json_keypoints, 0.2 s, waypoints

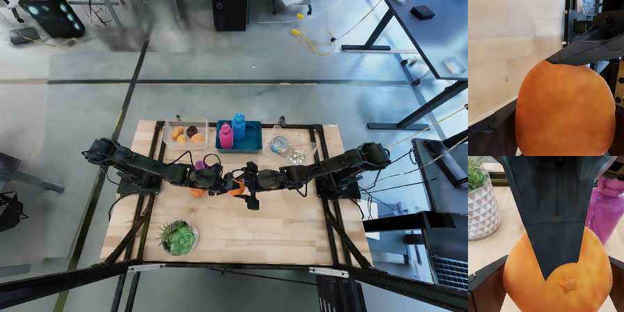R -61 12 190, 0 86 -50, 100 0 0, 64. L -63 16 191, 0 -86 -50, 0 -50 86, 50. Camera -256 21 933, 42 1 -91, 2 -100 0
{"right": {"points": [-60.8, -91.9, 250.8, -102.7, 11.7, 190.1, -18.8, 11.8, 190.4]}, "left": {"points": [-63.0, 119.6, 251.2, -62.7, -1.9, 221.4, -62.7, 33.5, 160.5]}}

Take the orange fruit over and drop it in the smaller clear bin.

{"right": {"points": [-60.5, -91.4, 251.7, -110.1, 12.5, 191.6, -10.7, 12.7, 192.0]}, "left": {"points": [-63.1, 129.7, 259.3, -62.5, 18.5, 212.0, -62.5, 33.0, 186.9]}}
